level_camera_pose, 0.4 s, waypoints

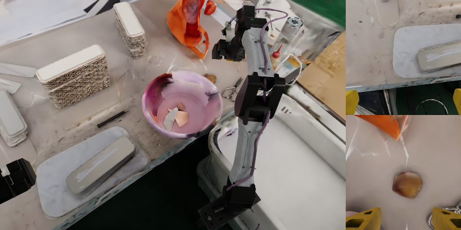R 225 654 656, -20 90 38, 98 19 7, 49. L -351 499 109, -23 88 41, 86 -1 50, 94. Camera 811, 3 86 50, 100 -4 0
R556664414480590538598519507049 L412625277477588541586499550094

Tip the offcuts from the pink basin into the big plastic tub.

R559656387448583520580539545048
